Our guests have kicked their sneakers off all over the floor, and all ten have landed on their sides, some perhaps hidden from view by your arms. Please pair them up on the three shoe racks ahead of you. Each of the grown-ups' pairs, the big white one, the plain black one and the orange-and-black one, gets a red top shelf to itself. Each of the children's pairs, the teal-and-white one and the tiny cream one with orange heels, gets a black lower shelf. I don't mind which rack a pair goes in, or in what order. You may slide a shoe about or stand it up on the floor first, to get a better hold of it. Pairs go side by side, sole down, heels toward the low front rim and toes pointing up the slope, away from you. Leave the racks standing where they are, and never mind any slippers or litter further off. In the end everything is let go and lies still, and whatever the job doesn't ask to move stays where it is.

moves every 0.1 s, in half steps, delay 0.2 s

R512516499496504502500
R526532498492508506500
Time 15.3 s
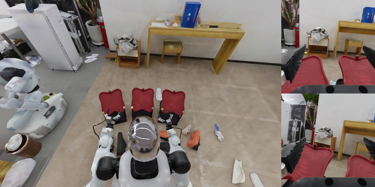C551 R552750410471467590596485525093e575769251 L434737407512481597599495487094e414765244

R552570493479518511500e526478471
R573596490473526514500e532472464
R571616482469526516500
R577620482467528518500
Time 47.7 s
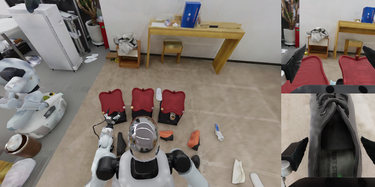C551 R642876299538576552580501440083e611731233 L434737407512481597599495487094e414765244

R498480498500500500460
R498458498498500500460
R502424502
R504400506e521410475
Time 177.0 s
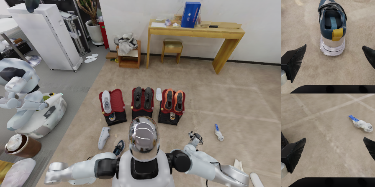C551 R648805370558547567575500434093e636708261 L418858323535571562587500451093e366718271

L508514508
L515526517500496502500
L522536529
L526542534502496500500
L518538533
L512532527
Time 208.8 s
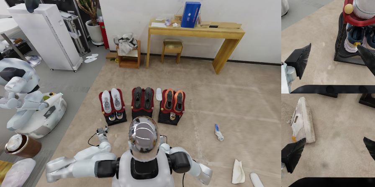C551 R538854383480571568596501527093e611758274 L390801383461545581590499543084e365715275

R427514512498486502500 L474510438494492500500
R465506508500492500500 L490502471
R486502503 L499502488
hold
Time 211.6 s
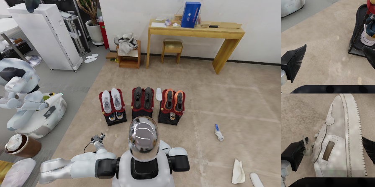C551 R509881405470572563592505539077e580775300 L382804367454547576586501551093e364706272

R500498500500500500460
R500498500500500500460
R500474500500500500460
R502450500
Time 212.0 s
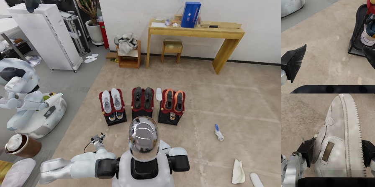C551 R508881405470572563592505539061e580775300 L382804367454547576586501551093e364706272

R500434504
R500432506
R500456504
R500480504
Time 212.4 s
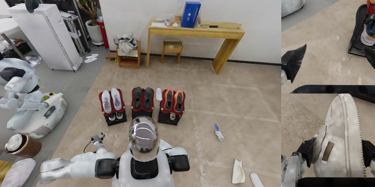C551 R509872405470573562592504539061e584774298 L382804367454547576586501551093e364706272

hold
hold
hold
hold
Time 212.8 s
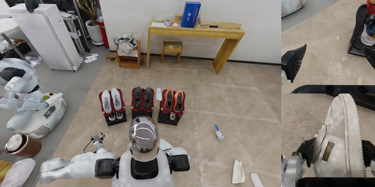C551 R508868405470572563592505539061e587773297 L382804367454547576586501551093e364706272

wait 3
R513500485494498508490
R524500469487496515490
R557500443474490529490
R577500420464486542490
R607500412459486544490
R614504406457484546490
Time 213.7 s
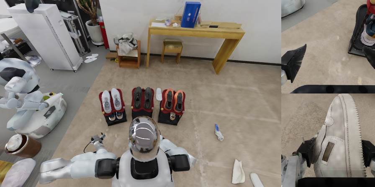C551 R512868395452573549586528542061e596769295 L382804367454547576586501551093e364706272

R610508406457484546490
R611512412457486544490
R588524433466490534490
R571538452475494525490
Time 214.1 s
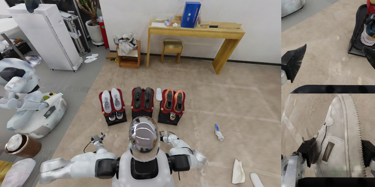C551 R529866375422560520563568537060e609760297 L382804367454547576586501551093e364706272

R531542476485496513490
R512546495494498504490
R498530504
R498522502
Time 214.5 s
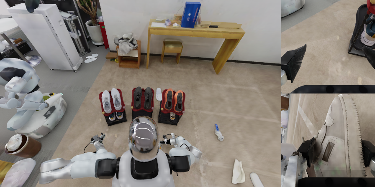C551 R541872365413549507549582528060e604762306 L382804367454547576586501551093e364706272

R496506500500500500534
R494496498500500500534
R490486495500500500531
R492484492498500500515
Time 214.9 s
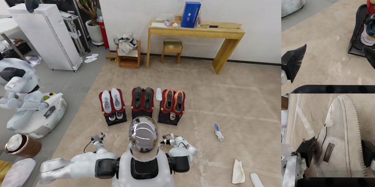C551 R540875366413549507549583529070e599764309 L382804367454547576586501551093e364706272

R495488490
R498496494
hold
hold
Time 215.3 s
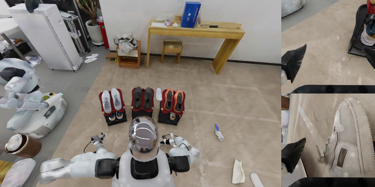C551 R539872365413549507549583528093e602763307 L382804367454547576586501551093e364706272

hold
R508498494
R518496493502500500500
R536488494
R550480495
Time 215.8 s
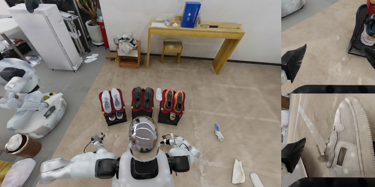C551 R539872365413549507549583528093e603762306 L382804367454547576586501551093e364706272

R562464496504502494500
R566452494509502490500
R563442478527504480500
R560440465542508468500
